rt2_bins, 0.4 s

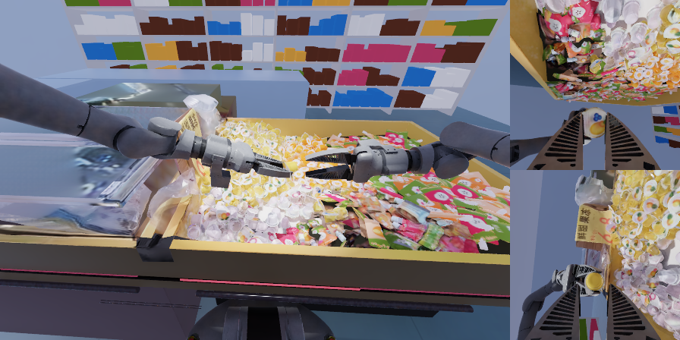R 388 -137 293, 12 98 -15, 10 -16 -98, 49. L 389 -62 280, 18 -91 -37, 98 21 -5, 38. Base. Camera -119 26 610, 84 0 -55, 0 -100 0

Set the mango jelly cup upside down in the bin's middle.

0 128 128 129 128 128 128 148 129 126 130 127 128 128 182 128 128 128
